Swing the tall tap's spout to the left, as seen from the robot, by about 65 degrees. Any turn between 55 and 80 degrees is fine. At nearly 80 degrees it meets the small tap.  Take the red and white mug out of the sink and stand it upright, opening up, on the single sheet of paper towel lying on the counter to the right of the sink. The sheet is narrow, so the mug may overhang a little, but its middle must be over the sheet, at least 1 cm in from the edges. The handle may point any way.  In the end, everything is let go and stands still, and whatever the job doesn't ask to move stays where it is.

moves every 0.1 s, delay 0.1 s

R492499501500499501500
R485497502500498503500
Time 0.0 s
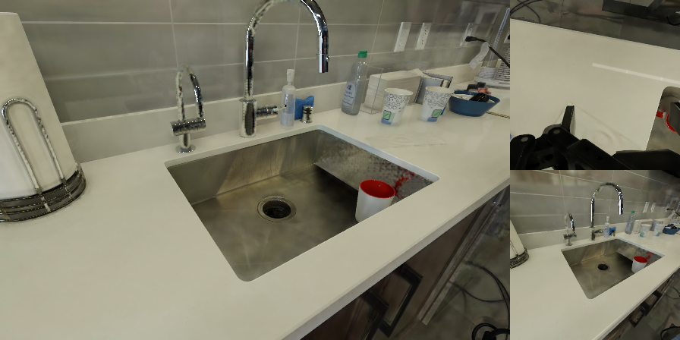C531 R644516395517599501429513431084e659427279

R470495505499496505500
R458492507499494507500
R465492507499495506500
R462490509499494507500
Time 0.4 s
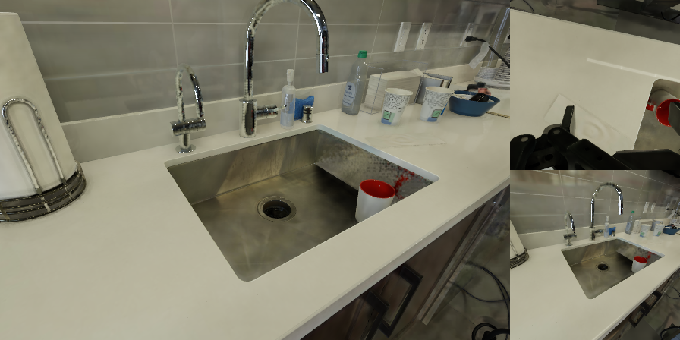C531 R635515396513599502431510428084e659427281

R460490510498493507500
R453489511498492509500
R462491510498493507500
R461491511498493507500
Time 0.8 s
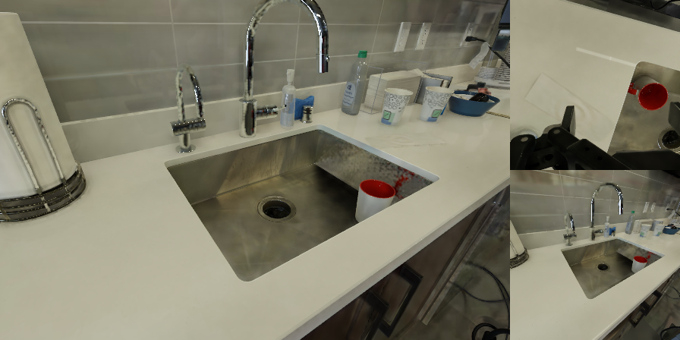C531 R626513397507600501434505425084e659426283

R459490511498493507500
R453489512498492509500
R462490510499493507500
R460490511499493507500
